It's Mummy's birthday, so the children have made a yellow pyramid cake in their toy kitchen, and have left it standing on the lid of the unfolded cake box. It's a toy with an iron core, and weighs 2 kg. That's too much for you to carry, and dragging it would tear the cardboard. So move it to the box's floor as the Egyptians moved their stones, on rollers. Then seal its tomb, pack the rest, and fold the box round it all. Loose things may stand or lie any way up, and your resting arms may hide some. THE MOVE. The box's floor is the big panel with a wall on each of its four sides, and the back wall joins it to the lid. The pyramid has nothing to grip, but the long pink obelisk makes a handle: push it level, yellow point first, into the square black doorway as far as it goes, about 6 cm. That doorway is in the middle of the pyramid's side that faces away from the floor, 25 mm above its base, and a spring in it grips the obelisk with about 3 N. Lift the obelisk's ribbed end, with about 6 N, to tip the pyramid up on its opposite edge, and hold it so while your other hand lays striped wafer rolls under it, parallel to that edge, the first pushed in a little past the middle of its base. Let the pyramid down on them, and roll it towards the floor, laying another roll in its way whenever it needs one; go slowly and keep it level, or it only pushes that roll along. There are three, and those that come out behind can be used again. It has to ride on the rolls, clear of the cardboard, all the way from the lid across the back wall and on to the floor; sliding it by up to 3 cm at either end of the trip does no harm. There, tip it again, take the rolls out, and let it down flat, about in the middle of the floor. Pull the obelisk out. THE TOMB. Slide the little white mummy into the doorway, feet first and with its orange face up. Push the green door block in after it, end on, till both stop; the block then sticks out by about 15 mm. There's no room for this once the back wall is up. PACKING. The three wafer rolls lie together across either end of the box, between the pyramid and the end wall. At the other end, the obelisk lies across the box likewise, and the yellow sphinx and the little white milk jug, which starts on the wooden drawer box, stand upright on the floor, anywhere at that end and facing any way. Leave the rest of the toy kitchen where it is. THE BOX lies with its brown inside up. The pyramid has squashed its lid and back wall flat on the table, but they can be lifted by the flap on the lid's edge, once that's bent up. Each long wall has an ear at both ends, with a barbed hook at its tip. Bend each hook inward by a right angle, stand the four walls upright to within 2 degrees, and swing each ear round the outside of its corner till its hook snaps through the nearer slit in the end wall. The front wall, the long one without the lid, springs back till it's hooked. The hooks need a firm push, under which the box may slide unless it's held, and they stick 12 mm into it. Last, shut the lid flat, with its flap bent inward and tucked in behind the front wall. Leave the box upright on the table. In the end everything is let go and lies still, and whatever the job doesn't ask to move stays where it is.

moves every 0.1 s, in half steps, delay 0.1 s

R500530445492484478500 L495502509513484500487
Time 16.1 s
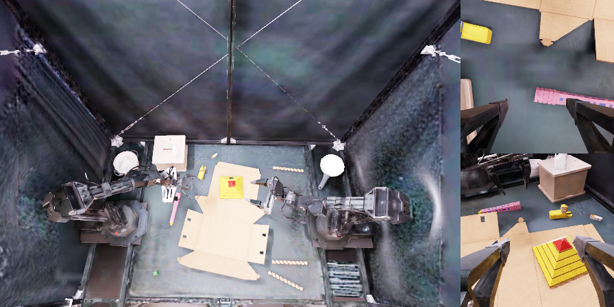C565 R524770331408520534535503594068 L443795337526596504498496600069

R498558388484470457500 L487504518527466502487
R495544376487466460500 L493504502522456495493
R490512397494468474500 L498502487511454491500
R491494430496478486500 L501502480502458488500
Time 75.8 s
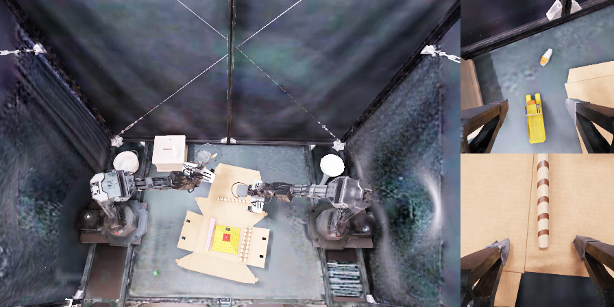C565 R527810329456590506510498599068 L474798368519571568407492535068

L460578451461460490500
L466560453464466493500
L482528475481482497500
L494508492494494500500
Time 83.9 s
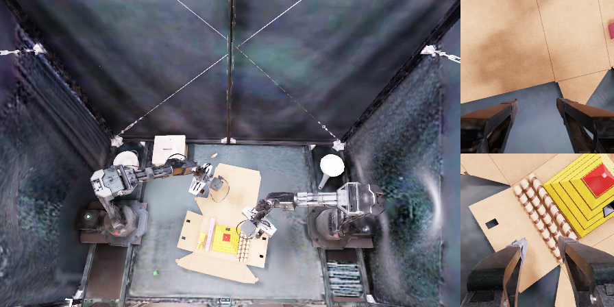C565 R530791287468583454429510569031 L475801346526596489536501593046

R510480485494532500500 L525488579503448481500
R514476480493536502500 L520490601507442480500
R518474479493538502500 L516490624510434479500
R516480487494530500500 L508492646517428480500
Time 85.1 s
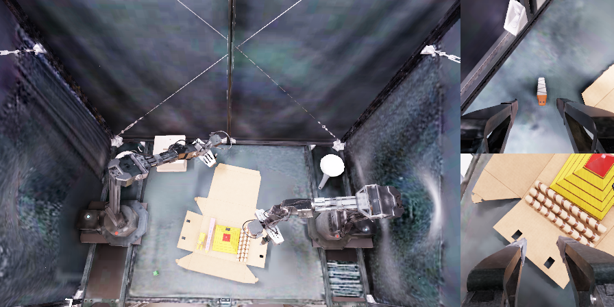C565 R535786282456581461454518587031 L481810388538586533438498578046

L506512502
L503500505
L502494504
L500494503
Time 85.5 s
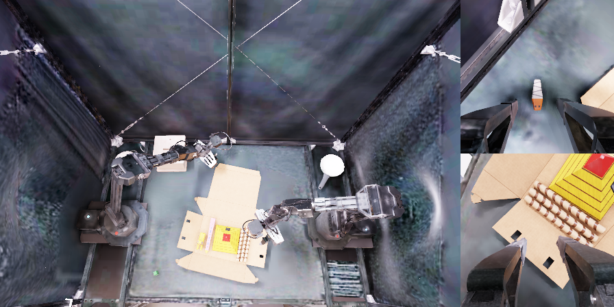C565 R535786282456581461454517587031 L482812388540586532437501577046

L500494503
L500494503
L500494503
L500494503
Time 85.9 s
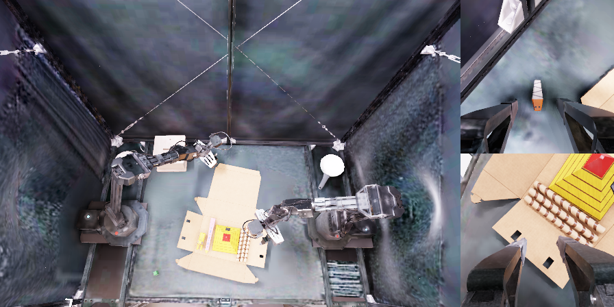C565 R535786282456581461454517587031 L482812388540586532437501577046

L499496502
L499496502
L499494502
L500496503
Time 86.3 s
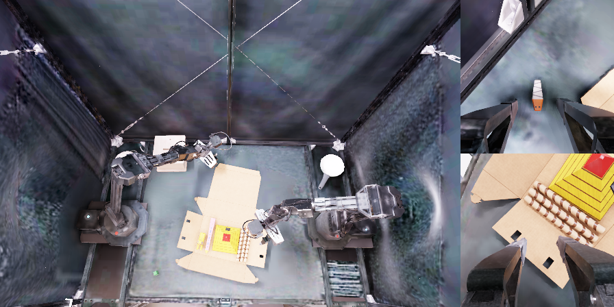C565 R535786282456581461454517587031 L482812388541585533437501577046

L500496503
L502496501
L502496501
L499496502
L500496503
L502496501
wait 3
L502496501500500500460
L502496501500500500460
L502498501500500500468
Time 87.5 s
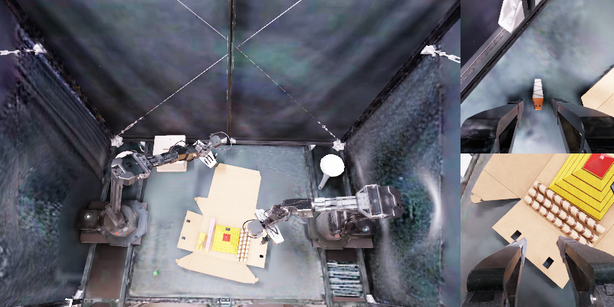C565 R535786282456581461454517587031 L482812388540586532437501577023

L504496501500500500488
L504496501500500500490
L504498501500500500490
L503498500500500500490
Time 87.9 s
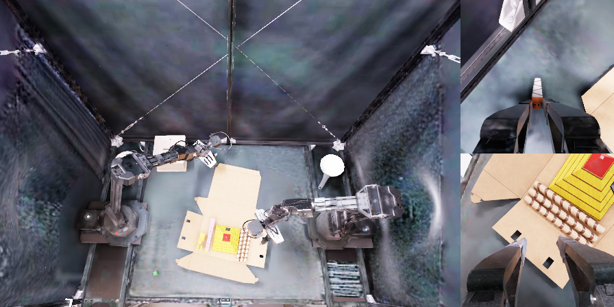C565 R535786282456581461454517587031 L482812388540586532437501577011

L501500498
L506466481493504499490
L511432465487508500490
L532432419486540501490
L550448380485568503491
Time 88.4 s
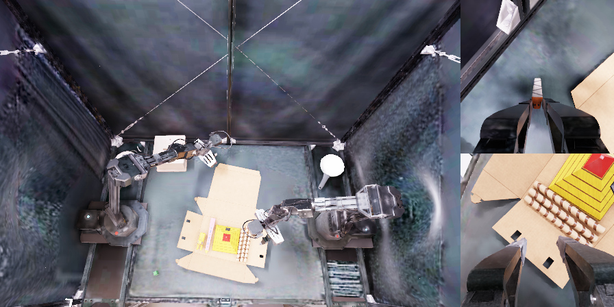C565 R535786282456581461454517587031 L482806384540588526440503580011

L547480370491586511490
L538494380501592517491
L522500406506584518491
L515500424507576519490
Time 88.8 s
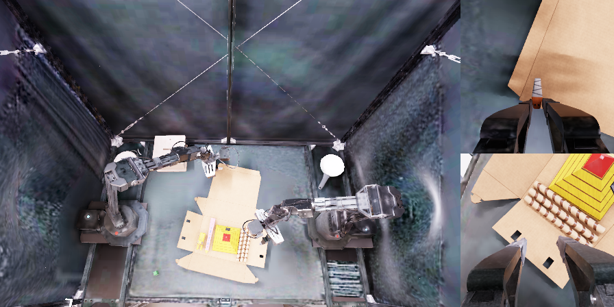C565 R535786282456581461454517587031 L487802366540591503487503599011

L513504435503560515491
L512506439500550513491
L519510422494556510491
L527510403489566507491
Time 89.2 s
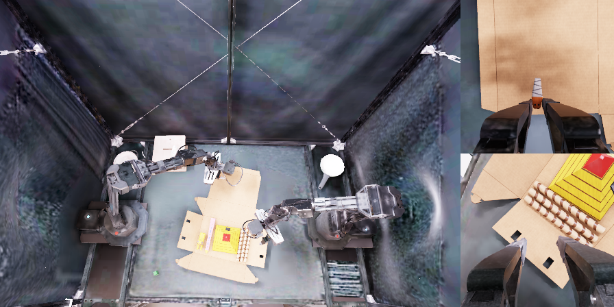C565 R535786282456581461454517587031 L490800356532594492525500597011

L531508395485570503491
L531506398484568500491
L524506418485558496491
L517508430485550496491
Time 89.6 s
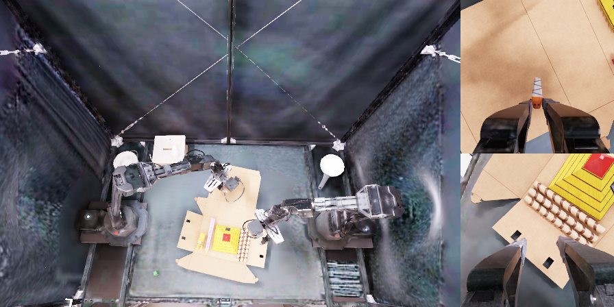C565 R535786282456581461454517587031 L495799342525593474562505578011

L516506422484556494491
L517506409481568494491
L515506395481582494491
L515508389481588494491
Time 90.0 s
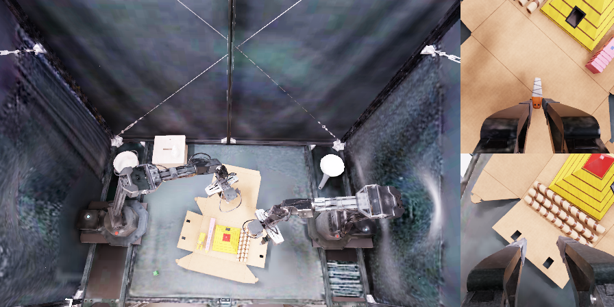C565 R535786282456581461454517587031 L499799331517590459587506548011

L513510398483586496491
L512512405484582497491
L516514422488562495491
L519520435491544495491
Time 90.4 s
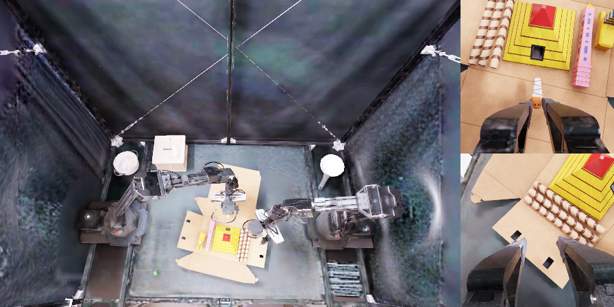C565 R535786282456581461454517587031 L503800316497586449600503499011

L508526462497520497491
L496532481500504503491
L492526491
L488522492498500506491
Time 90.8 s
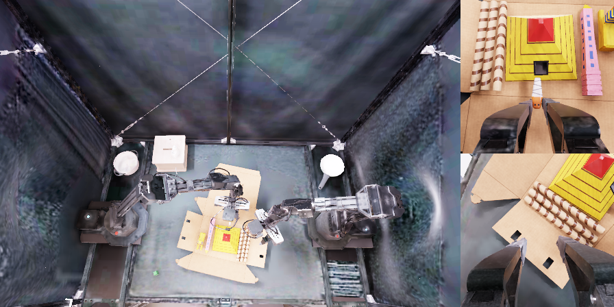C565 R535786282456581461454517587031 L506802311494586450599500487011

L489516491498500506491
L489514491498500506491
L488514490498500506491
L488514490495500506491
L492510491496500505491
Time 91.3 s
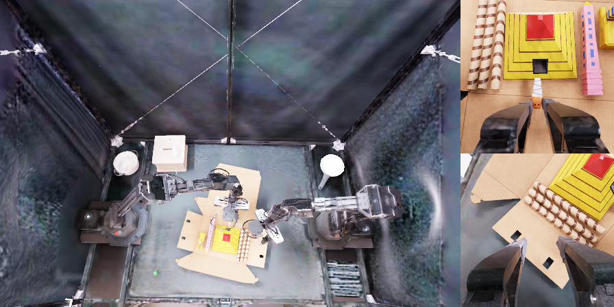C565 R535786282456581461454517587031 L506803311493586450599500487011

L494508492
L497504495
hold
hold
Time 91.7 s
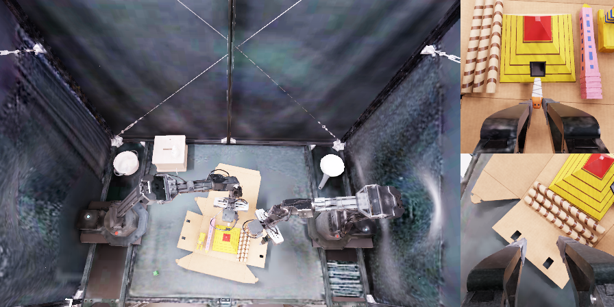C565 R535786282456581461454517587031 L505804310492585449599502487011

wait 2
L496510520530506499491
L492520540559512495491
L500504506543506492491
L508476465512498489491
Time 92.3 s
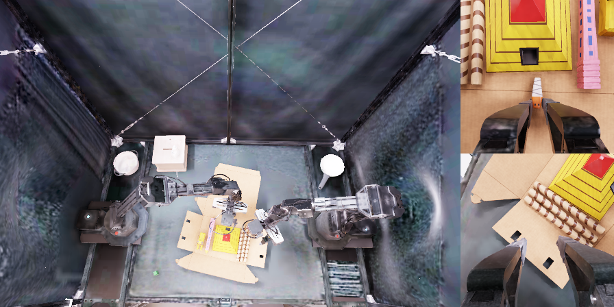C565 R535786282456581461454517587031 L503808313489593465599506485011

L510476461491494492491
L509480471487494494491
L506492474490496497491
L505496473495500496491
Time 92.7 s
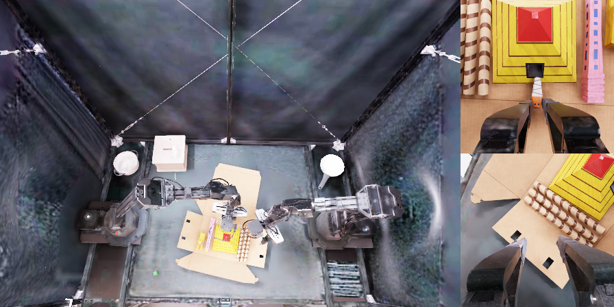C565 R535786282456581461454517587031 L504806309493593464599503488011

L503496463
L503494453
L500496450
L500496450498506499491
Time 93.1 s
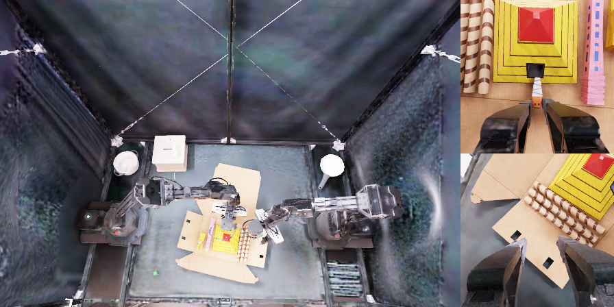C565 R535786282456581461454517587031 L504806309494593463600502491011

L500496450498508499491
L500496450496508499491
L499496452498508499491
L502496452497508497491
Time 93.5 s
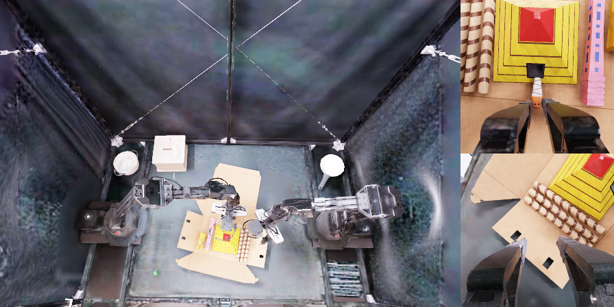C565 R535786282456581461454517587031 L503806309495593463600502492011

L499496452497508500491
L500496450497510500491
L502496452497510500491
L502496452497510500491
L500496450497510500491
L500496450497510500491
L502496452496510499491
L502496452496510499491
L502496452497510500491
L500500500500500500491
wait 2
L501498496
L505486497498508499491
L508474499496514499491
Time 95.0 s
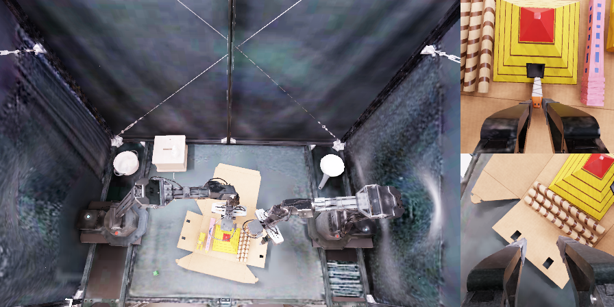C565 R535786282456581461454517587031 L503806309495593463600502492011

L510476495497510497491
L506484492
L510490495
L507492498
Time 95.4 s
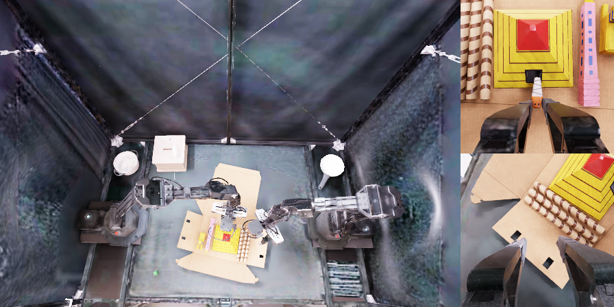C565 R535786282456581461454517587031 L503804307492592462599503487011

L507490504
L508492506
L506490505
L506490505
L506492505
L506492505
L506492505
L506492505
L505492504
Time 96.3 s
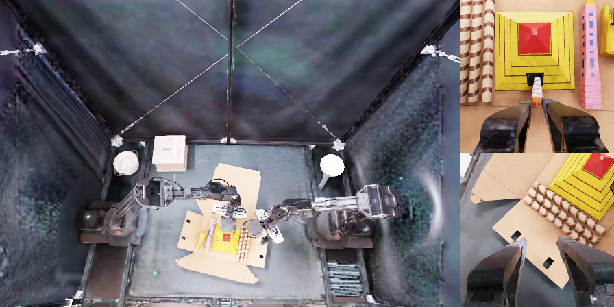C565 R535786282456581461454517587031 L504804307492592462599502486011

L502494504
L500496503
hold
hold
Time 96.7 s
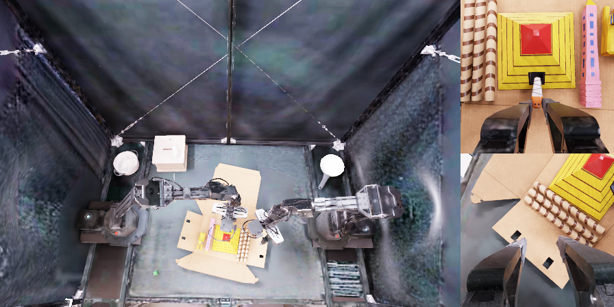C565 R535786282456581461454517587031 L504803307493592462599502486011

hold
L499514517518508500491
L497526534538516498491
L499522504525512498491
L500510466504504498491
L494506448492500501491
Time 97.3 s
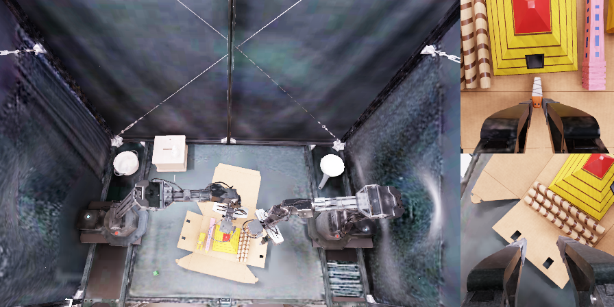C565 R535786282456581461454517587031 L505805311494597475598502482011

L492504451490498502491
L491504461492498504491
L487508466496500505491
L488508477
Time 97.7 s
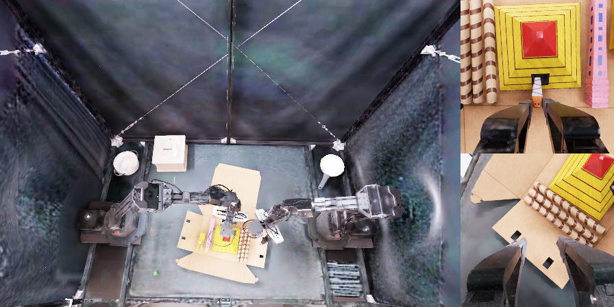C565 R535786282456581461454517587031 L505805306495596472599501484011

L489506483
L490508487
L492508488
L491506489
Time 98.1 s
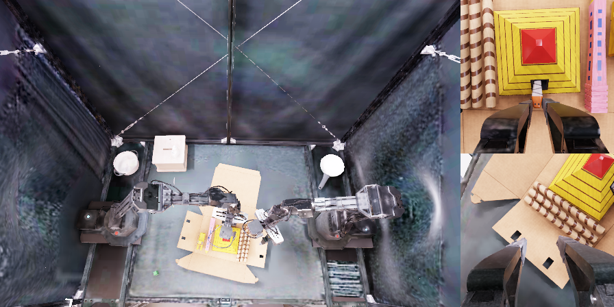C565 R535786282456581461454517587031 L505805304495596472599501484011

L492506488
L493506489
L495506493
L494506495
L497506497
